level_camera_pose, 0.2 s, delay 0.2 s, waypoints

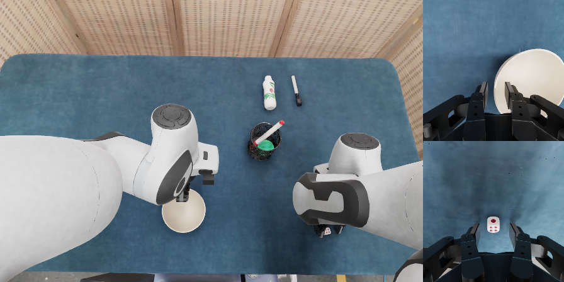R 331 802 51, 10 88 -46, 98 -1 21, 43. L -67 769 156, 0 98 -20, -1 -20 -98, 25. Camera 830, 1 93 36, 100 -1 0
R583700263510588454598499521043 L483692289500598480499480402025

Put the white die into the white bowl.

R583701263509588454598500521000 L473677294500598481517481403069
